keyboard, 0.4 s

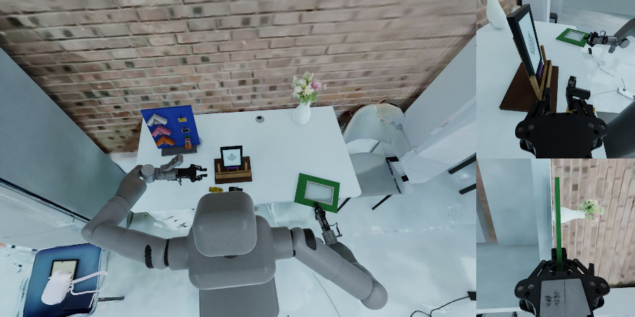R 381 1211 380, -25 -1 97, 0 -100 -1, 6. L -179 1079 505, 97 21 13, 16 -11 -98, 25. Camera 1220, -1 88 47, 100 1 0

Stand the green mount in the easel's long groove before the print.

R> a2 r23 w2 x6 L> z2
